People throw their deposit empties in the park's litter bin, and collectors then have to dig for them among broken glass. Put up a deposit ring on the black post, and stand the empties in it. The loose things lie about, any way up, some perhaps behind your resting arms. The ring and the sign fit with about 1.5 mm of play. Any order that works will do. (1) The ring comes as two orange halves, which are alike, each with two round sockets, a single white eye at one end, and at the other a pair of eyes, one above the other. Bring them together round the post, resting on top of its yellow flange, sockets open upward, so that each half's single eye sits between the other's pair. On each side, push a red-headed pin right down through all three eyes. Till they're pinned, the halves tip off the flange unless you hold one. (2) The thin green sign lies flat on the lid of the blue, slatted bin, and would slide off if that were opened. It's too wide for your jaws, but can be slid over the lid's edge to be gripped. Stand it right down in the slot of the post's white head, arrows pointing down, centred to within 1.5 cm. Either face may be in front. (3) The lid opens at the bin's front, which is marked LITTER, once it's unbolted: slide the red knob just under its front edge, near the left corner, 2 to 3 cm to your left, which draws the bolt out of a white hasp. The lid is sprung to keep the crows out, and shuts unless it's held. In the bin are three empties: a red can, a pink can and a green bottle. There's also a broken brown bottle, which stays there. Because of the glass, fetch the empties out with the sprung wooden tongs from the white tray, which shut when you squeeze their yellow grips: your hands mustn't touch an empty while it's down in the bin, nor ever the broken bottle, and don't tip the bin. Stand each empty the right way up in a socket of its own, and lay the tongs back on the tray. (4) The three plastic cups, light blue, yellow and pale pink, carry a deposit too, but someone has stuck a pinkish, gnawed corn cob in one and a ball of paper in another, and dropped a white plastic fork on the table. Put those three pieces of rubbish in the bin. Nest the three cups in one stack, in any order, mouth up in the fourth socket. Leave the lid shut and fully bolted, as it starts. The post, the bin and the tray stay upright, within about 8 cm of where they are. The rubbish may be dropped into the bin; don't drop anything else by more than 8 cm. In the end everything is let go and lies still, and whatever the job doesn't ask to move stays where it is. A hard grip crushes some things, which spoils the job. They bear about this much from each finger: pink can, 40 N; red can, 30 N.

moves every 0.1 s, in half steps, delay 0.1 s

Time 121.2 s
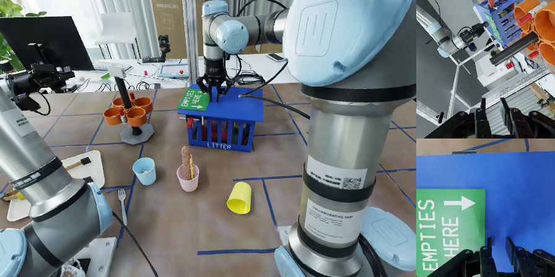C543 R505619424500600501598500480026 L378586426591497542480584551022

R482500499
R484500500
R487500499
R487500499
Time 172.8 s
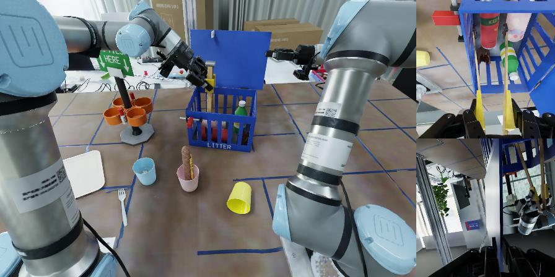C543 R556585457400498510491480402013 L504599418569572491517495598048

hold
hold
hold
hold
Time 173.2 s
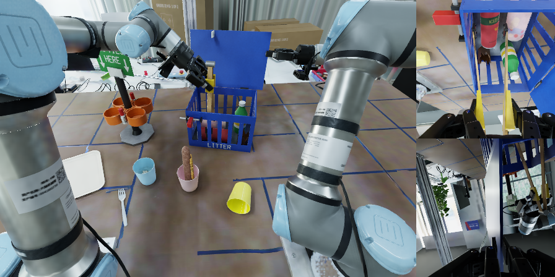C543 R556585457400498510491480402013 L504599418569572492517495598048

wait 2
L497510501
L495520502500502500500
L494530503
L492538502
L494534503499502497500
L496534503
L496532503
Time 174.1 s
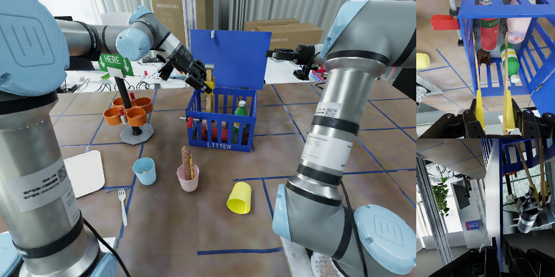C543 R556585457400498510491480402013 L503602418569572491518495598048

L499532502
L499532502
L499530502
L499530502
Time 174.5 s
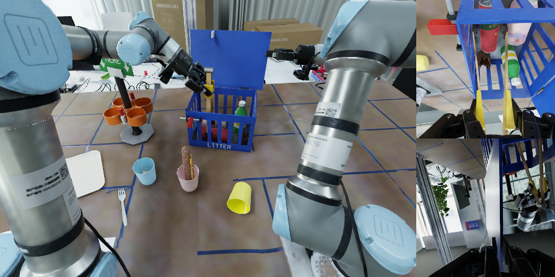C543 R556585457400498510491480402013 L503605418570571491518495598048

L499526502
L499526502
L500524500
L500522500
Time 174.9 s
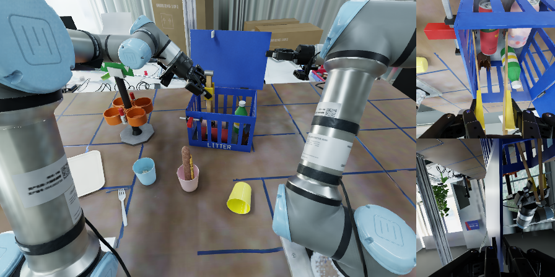C543 R556585457400498510491480402013 L503608418570571491518495598048

L500520500
L500518500
L500518500
L500516500
